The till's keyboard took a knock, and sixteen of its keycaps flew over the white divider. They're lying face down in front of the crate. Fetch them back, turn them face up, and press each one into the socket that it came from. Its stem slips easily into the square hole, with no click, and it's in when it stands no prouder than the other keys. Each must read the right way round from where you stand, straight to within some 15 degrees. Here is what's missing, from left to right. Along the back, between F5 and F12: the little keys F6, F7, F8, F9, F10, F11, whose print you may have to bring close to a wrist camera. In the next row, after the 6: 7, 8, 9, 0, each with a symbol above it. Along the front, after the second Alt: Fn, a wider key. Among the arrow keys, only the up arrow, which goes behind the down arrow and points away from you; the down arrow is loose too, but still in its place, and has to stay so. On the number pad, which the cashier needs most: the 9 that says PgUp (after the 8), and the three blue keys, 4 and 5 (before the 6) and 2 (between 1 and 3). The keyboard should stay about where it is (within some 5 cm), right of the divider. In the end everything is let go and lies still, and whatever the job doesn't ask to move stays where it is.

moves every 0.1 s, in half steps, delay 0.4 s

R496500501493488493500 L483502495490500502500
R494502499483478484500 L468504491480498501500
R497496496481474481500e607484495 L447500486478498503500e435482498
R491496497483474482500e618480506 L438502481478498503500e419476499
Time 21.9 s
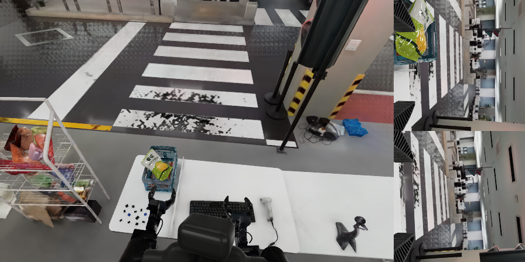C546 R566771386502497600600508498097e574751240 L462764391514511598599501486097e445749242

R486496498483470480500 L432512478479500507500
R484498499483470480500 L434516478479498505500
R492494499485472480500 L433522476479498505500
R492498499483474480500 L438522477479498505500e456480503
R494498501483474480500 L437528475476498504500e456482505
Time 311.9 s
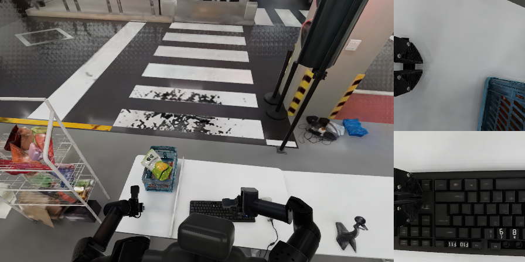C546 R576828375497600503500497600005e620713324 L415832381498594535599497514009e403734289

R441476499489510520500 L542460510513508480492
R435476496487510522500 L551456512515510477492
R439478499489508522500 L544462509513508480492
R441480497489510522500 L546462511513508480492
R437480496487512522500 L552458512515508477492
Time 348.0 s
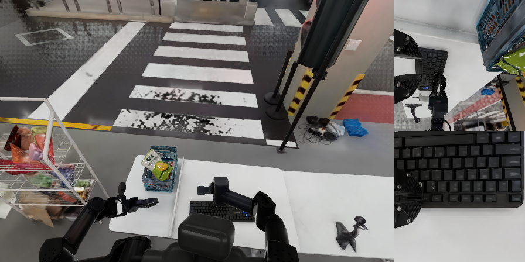C546 R539827394499600504499496600003e587725334 L449782373579551535552415507024e388713282

R564466482500500500540
R545474491500500500540
R543478491500500500529
R557478487500500500517
R572474485500500500507
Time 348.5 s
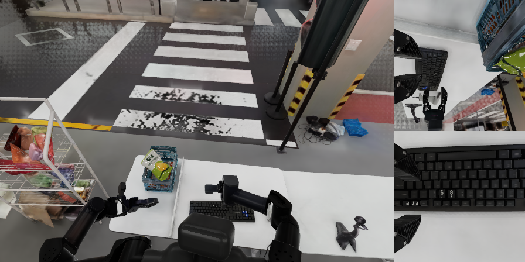C546 R552815390500600504499496600060e602719332 L449782373579551535552415507024e388713282

R549480488
R549482488
R556480485
R571478485
R547482489
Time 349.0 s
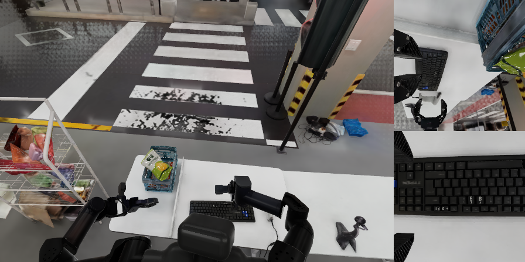C546 R566810387500600504499496600097e615714327 L449782373579551535552415507024e388713282

R537480492
R533480493
R534480495
R526484496
R520486497
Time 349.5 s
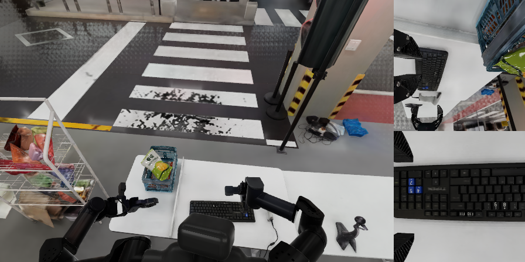C546 R579806384500600504499496600097e624709320 L449782373579551535552415507024e388713282

R516488498
R512488498
R512488500
R514488500
R514490500e510500486
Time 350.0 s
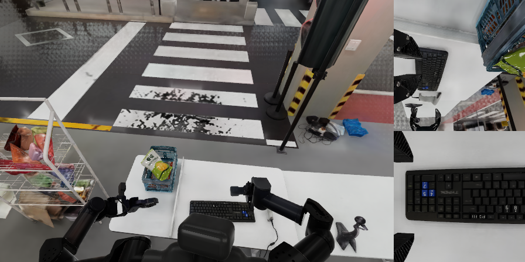C546 R586803382500600504499496600097e629707316 L449782373579551535552415507024e388713282

R510492498e506502489
R502496498
hold
hold
hold
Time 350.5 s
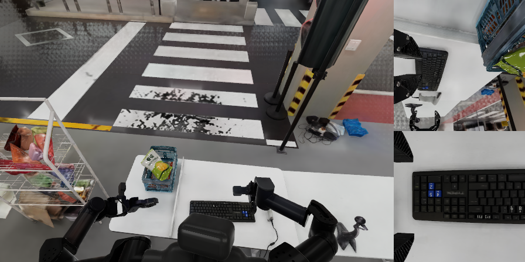C546 R589801382500600504499496600097e631705314 L449782373579551535552415507024e388713282

hold
hold
hold
hold
hold
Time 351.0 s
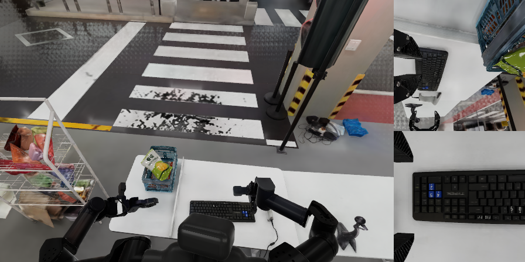C546 R589801381499600504499496600097e631706314 L449782373579551535552415507024e388713282

hold
hold
hold
hold
hold
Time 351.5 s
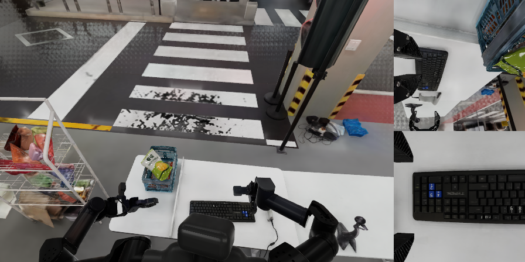C546 R589801381499600504499496600097e631706314 L449782373579551535552415507024e388713282

done
